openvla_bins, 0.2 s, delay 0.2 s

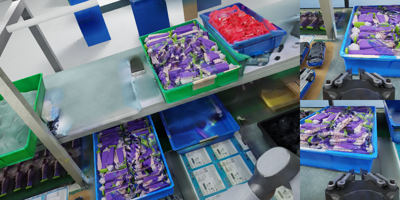R 79 432 1067, -23 -6 97, 88 -43 19, 15. L -186 515 1062, -15 -9 98, 92 -37 11, 15. Camera 1096, -22 -72 -66

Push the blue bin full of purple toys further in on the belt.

125 119 137 129 128 128 41 124 118 141 127 128 128 41
